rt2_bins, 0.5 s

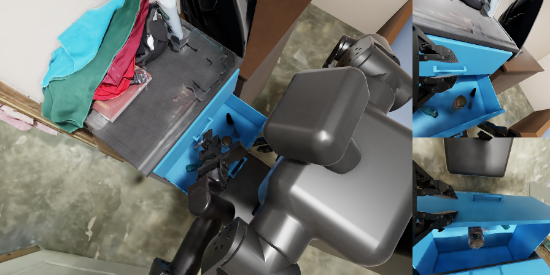R 101 -157 -269, 49 31 -81, 85 1 52, 30. L 272 -15 -48, 45 -62 -64, -82 0 -58, 30. Camera 135 201 835, 16 -21 -96, -79 -61 0

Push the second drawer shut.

0 151 129 128 128 128 128 182 128 128 128 128 128 128 180
